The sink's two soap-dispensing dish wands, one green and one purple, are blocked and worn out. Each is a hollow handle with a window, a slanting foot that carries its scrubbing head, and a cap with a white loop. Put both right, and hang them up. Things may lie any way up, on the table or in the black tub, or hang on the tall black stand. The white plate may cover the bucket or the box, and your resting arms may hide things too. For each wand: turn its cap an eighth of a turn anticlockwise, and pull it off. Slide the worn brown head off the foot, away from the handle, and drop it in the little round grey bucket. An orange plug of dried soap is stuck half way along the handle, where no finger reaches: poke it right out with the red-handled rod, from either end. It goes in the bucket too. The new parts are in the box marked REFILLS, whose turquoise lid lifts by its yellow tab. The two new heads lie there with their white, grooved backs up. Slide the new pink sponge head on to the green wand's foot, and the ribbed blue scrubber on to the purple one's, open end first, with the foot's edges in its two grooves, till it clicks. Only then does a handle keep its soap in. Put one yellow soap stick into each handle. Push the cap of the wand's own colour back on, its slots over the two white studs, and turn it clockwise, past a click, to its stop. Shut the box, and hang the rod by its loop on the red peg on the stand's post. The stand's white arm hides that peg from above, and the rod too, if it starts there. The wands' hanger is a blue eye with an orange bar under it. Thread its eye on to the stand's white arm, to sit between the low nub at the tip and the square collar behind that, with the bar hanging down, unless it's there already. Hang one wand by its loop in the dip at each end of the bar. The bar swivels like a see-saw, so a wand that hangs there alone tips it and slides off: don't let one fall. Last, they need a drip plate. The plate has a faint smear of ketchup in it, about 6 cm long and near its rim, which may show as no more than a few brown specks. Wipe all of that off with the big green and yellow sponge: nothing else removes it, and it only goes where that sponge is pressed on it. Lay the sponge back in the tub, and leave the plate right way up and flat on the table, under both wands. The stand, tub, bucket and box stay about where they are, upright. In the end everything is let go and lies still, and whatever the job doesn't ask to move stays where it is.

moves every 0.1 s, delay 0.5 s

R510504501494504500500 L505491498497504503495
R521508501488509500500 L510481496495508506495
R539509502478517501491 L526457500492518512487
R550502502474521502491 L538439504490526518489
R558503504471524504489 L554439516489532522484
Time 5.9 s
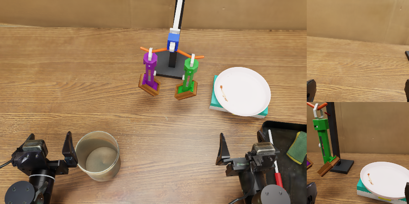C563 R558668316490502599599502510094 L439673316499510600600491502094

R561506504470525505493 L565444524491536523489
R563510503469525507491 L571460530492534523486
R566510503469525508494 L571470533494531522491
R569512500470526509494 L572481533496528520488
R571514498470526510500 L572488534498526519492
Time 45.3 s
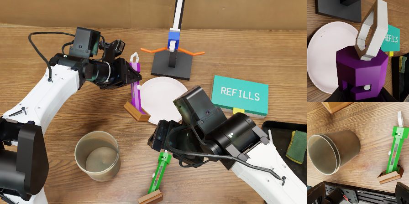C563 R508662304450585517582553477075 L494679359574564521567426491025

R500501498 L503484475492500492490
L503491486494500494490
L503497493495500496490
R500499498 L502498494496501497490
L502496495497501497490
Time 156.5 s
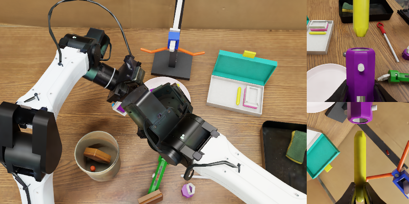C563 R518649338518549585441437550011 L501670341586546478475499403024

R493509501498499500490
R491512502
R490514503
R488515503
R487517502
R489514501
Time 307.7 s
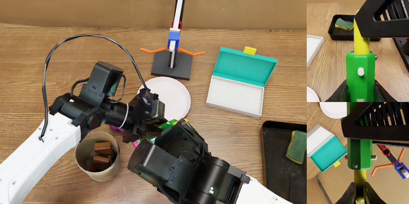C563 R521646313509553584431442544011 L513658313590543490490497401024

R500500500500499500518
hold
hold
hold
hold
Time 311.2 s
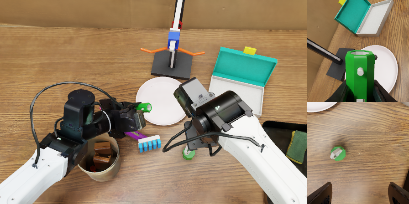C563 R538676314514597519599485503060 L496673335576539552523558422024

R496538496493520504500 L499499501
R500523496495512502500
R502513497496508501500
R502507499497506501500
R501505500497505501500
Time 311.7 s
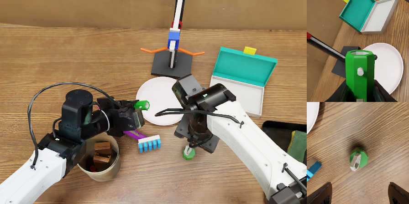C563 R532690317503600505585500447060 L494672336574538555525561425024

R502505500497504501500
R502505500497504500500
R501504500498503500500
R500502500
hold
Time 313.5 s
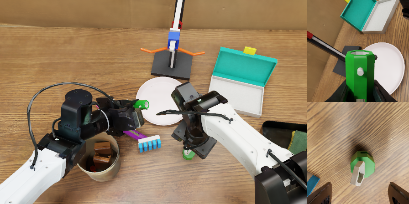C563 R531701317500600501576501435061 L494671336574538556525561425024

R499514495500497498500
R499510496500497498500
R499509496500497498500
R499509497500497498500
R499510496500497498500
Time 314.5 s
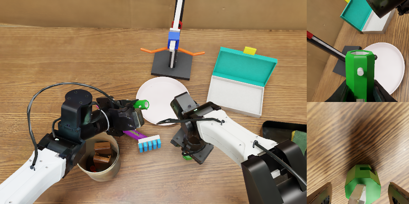C563 R532713316500600501576501436061 L494671336574538556525561425024

R499503496501497498500
R499502496500497498500
R499501497501497498500
hold
R500501499501499499460
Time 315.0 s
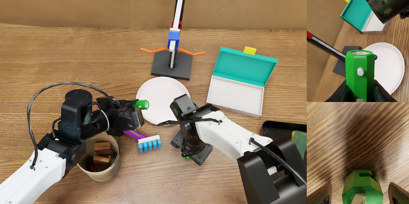C563 R532715316500600500576500436061 L494671336574538556525561425024

R500500501501499499460
R500499501500499500460
R500499501500500500464
R500499500500500500464
R500499500500500500464
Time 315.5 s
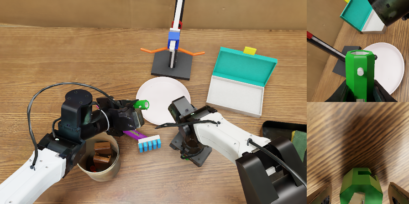C563 R531716315501600500578499437051 L494671336574538556525561425024

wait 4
R500490501
R499480501
R497465505502500503490
R493451512505500506490
R481437521510496519490
R470431525512492531490
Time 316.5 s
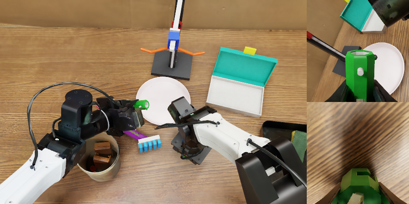C563 R531716315502600500578499437036 L494671336574538556525561425024

R464425526515487538490
R462421524516483541490
R462418520519479541490
R462414519522476541490
R462413515525475538490
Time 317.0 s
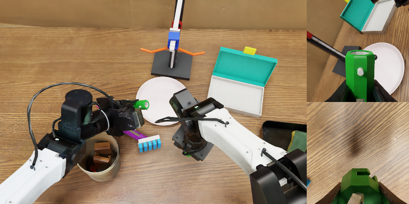C563 R530703316496600502579505439036 L494671336574538556525561425024

R464413512528475536490
R462438507522479528490
R461463504515484520490
R467486501507490512490
R471500499502494507490
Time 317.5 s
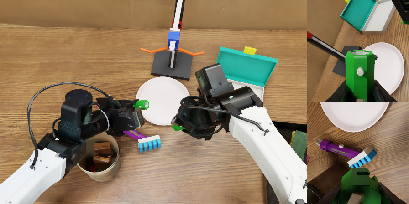C563 R519676326451585519576552461036 L494671336574538556525561425024

R482507497497497504490
R491508496495499503490
R496504497496499502490
R497502498497499502490
R497501498498499502490
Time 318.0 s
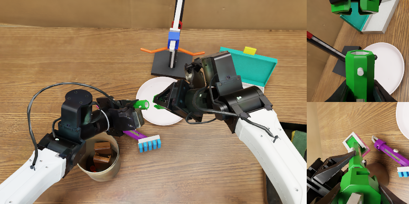C563 R506659332427563528563577493036 L494671336574538556525561425024

R497501498498499503490
R497501498498499502490
R498501498
R498500499
hold
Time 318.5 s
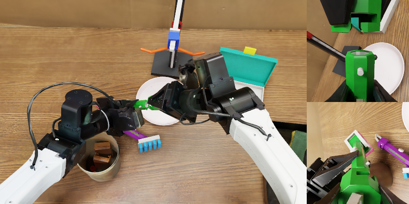C563 R503661332426562526563578493036 L494671336574538556525561425024

hold
hold
hold
R502501500500500502490
R503503501499500503490
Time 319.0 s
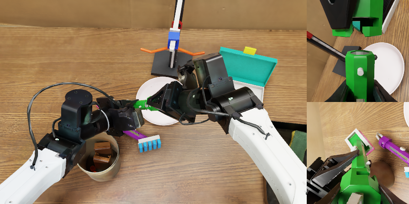C563 R502661331425561525561578492036 L494671336574538556525561425024

R504503501499500503490
R503501501
R500502502
R498504503
R499504502500501500490
R499506502
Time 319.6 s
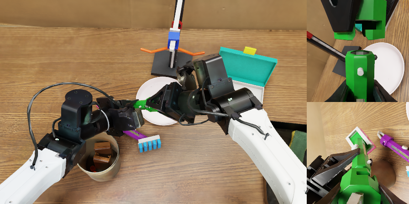C563 R502661331424560523560580492036 L494671336574538556525561425024

R498506502
R498506502
R500505502
R501504502
R501503502
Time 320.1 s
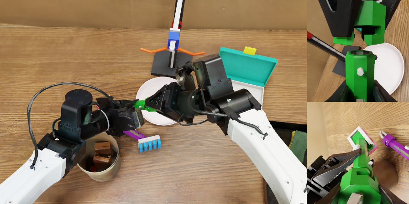C563 R501662331422559523559581492036 L494671336574538556525561425024

R500504502
R499505502
R499505502
R499505503
R499505503
R499505503
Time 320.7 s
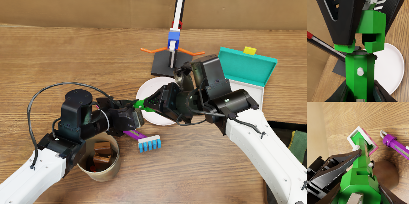C563 R500662331422558523558581492036 L494671336574538556525561425024

R500505502
R500505502 L502499499
R500505502 L502499499
R501505502 L502499499
R501505501 L502499498
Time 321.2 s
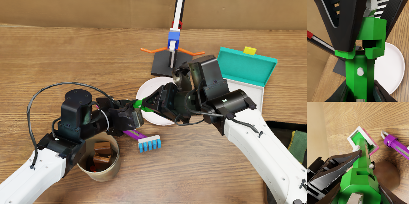C563 R499663331422558523558581492036 L494671337574538556525561425024

R501504501 L501499498
R501504501
R501504501 L501499499
R501503501 L501499499
R501503500 L501499499
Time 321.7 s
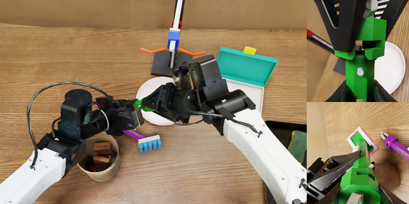C563 R499663332422558523558581492036 L494672337573538557526561425024

hold
hold
R501498500
R501498500
R501498500
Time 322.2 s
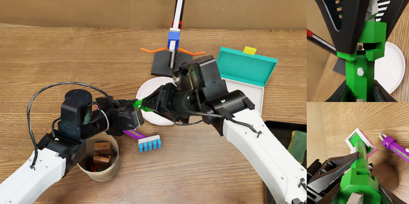C563 R499664332423559524559580491036 L494672337573538556525561425024

R500498500
R500498500
R501498500
R500498500
R500498500
hold
R500498500
R500498500
R500498500
hold
R498500501
R495502502
R495502501
R494505501
R491507501
R491508501
R490509501 L501501498
R490509501 L501501498
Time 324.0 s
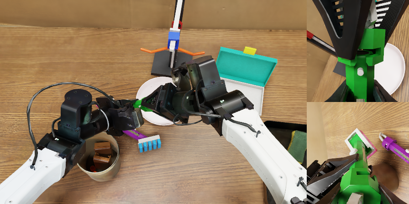C563 R499664332423559524559580492036 L494671337574538556525562425024

R492508500
R494506500
R495505499
R495505500
R496505500
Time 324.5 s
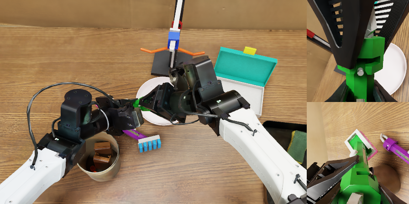C563 R497665333423559524559581492036 L494671337573538557526562426024

R496505500
R497504499
R498503499
R499502500
hold
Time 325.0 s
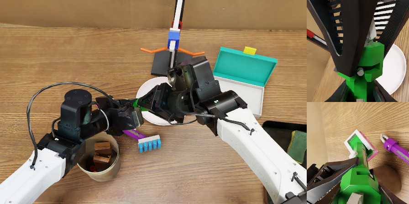C563 R496666333423559524559581491036 L494671337573538557526562426024

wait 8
R500501499494504501490
R500501500489509502490
R501500500481515505490
R501500500475519507490
R502500500471522508490
R503500501468524508490
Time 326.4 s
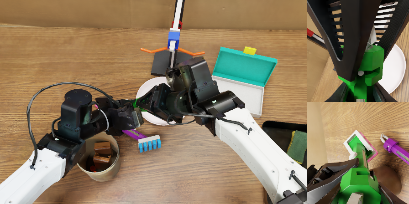C563 R495667333423559524559580491036 L493672337573538557526562426024

R503500501467525509490 L501499499
R503499501467526509490
R504500501470523508490
R504500501474520506490 L501498500
R503500501483514504490 L501498500
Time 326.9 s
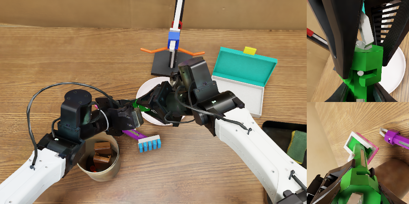C563 R495667334423559524549579462036 L493672337573538557526561425024

R503499501490509502490 L501498500
R503499501495505501490 L501498501
R504499501497503500490 L501498501
R504499501497503500490 L501498501
R503499501497503500490 L501498501
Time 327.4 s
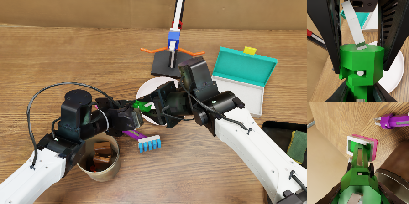C563 R495667334423559524526563427036 L493672337573539556526561425024

R503499501497503500490 L501498501
R503499501497503500490 L501498501
R504499501497503500516 L501498501
R504499501497503500516 L500498501
R503499501498503500515 L500498501
R503497502 L495505502498497502490
R503496502 L494505504499496503490
R503496501 L494504504499496502490
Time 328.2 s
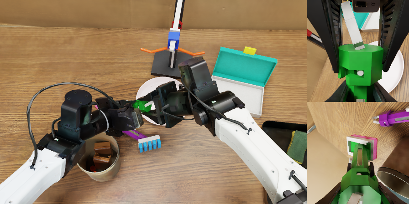C563 R495667334423559524523560424036 L493672337573539556525561425024

R502496501 L494503504500496502490
R502496501 L495502504500497502490
R502496501 L496502503
R507492499 L498500502
R511489497
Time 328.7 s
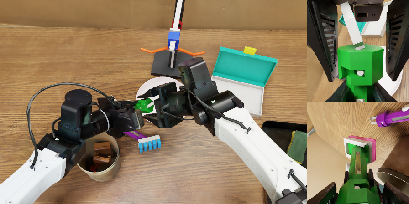C563 R496668334424560524521557421051 L495671336576537554524561425024

R518481495
R524475495503499501500
R531468494503498502500
R533462493504497503500 L499498502
R543465502515496496500 L488496507501494496490
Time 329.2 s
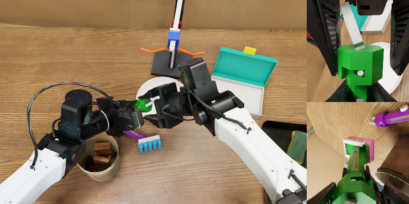C563 R496668333424561523521557420051 L494672336574538556525561425024

R548468511526494489500 L479494509502490492490
R556479525534492478500 L461493514501482486490
R561490536538491469500 L449500514497478482490
R567497546537489461500 L439504518495473477490
R571502551533488456500 L436504520495471474490
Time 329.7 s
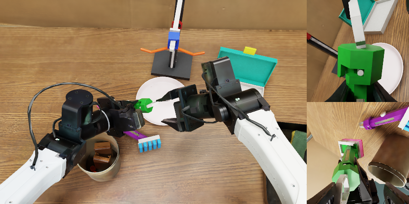C563 R510663329427565522521551417052 L494671337574538556525562426024

R572504558528487454506 L435506523494470471490
R572509561522487452506 L434511526493470469490
R571508563516487452505 L433517529491469468490
R570505565513487452500 L432517530492468468490
R568503566509487453500 L433514531495468468490
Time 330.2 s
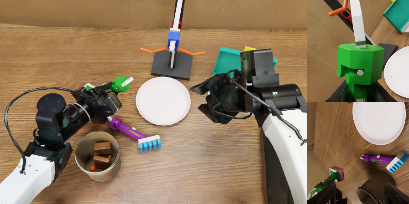C563 R533659338447574542545566440052 L477660346561513578556562445024

R567503566505488453500 L432507534498467468490
R557511560502490461500 L437501532500470471490
R548519553500493469500 L442501528501472473490
R534523539500496480500 L454502521501477479490
R523521531501498488500 L463505515501482483490
